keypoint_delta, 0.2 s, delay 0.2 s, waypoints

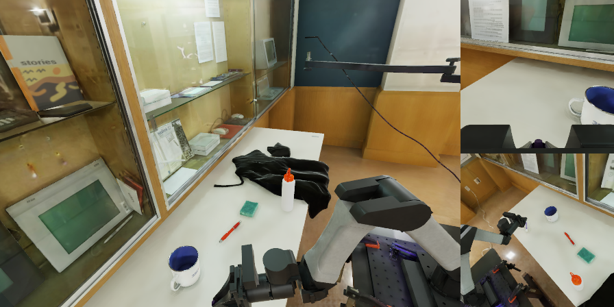R -73 596 329, -98 18 2, 2 0 100, 15. Camera 707, -3 46 89, 100 7 0

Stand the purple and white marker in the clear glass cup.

R496505500499501478500501520
